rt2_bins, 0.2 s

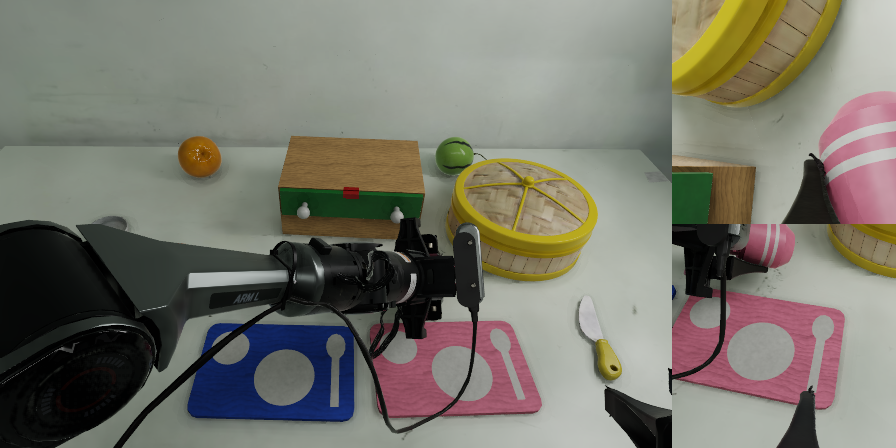R 184 -251 169, 80 21 -57, 25 -97 -1, 60. L 403 -120 67, 56 -52 -64, -77 -3 -64, 54. Camera 12 19 520, 74 -1 -67, -1 -100 1

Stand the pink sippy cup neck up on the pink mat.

0 128 128 128 128 128 128 102 120 134 129 168 115 107 221
